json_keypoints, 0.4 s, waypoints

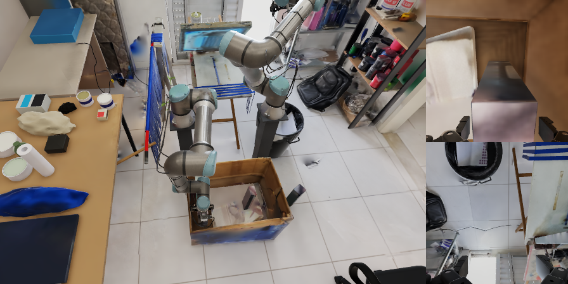R 372 -348 426, 48 -2 -88, 3 100 -1, 88. L -380 213 -490, 28 2 -96, 1 100 3, 87. Camera -1037 220 1119, 60 -7 -79, -12 -99 0
{"right": {"points": [314.9, -346.0, 531.4, 370.5, -402.0, 426.2, 373.6, -294.5, 425.6]}, "left": {"points": [-413.8, 209.7, -374.9, -379.7, 266.4, -488.5, -380.5, 158.9, -491.5]}}

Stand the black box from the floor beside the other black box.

{"left": {"points": [-433.2, 197.8, -251.6, -398.9, 254.7, -365.2, -399.9, 147.1, -368.3]}}
